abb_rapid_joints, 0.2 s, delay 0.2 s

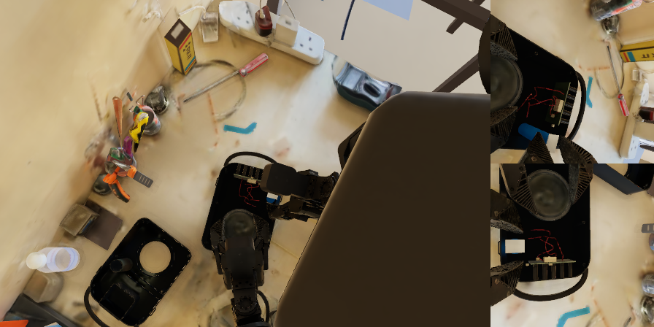R joints 34 -22 29 -126 -26 48 -32, 171 -94 79, 44 11 -89, 26 -97 1, 37. L joints 25 22 -34 -101 -10 16 -13, 211 -17 52, 43 -61 -66, -81 -58 0, 59. Camera 167 32 995, 9 -17 -98, -87 -50 0
T_ROB_R: MoveAbsJ [34.5,-21.5,29.4,-125.5,-25.5,48.4,-32.3], vmax, fine, tool0;
T_ROB_R: g_MoveTo 36.8;
T_ROB_L: MoveAbsJ [24.8,21.9,-34.1,-101.4,-10.4,15.9,-13.1], vmax, fine, tool0;
T_ROB_L: g_MoveTo 59.4;

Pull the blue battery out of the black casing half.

T_ROB_R: MoveAbsJ [33.6,-21.5,29.8,-123.4,-25.2,47.4,-31.2], vmax, fine, tool0;
T_ROB_R: g_MoveTo 0.0;
T_ROB_L: MoveAbsJ [24.2,21.6,-34.3,-99.6,-10.5,14.9,-12.9], vmax, fine, tool0;
T_ROB_L: g_MoveTo 58.8;
